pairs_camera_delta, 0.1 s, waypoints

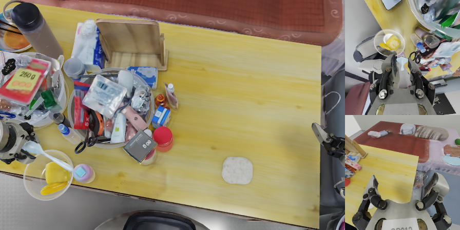R 388 10 689, -10 -80 59, 99 -10 2, 126. L -343 77 728, 7 24 97, 47 -87 18, 29. Camera 890, 0 -33 -94

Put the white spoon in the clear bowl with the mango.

L: position x=-27 y=+18 z=+1 rotation rx=+0.8 ry=-4.1 rz=-9.2 grip=-29
